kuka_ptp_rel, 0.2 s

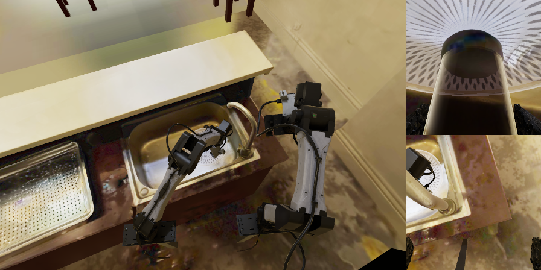R joints -14 76 98 -83 -6 -13, 273 -278 308, 48 -1 -88, 0 -100 1, 94. L joints -39 154 110 -37 -33 103, 454 -18 -105, 44 34 -83, -64 77 -2, 66. Camera -113 10 963, 49 -2 -87, -8 -100 -2

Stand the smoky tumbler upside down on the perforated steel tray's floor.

L: PTP_REL {A1 0.04, A2 0.29, A3 0.73, A4 -1.31, A5 -0.09, A6 -0.31}
L: GRIP(64.8)
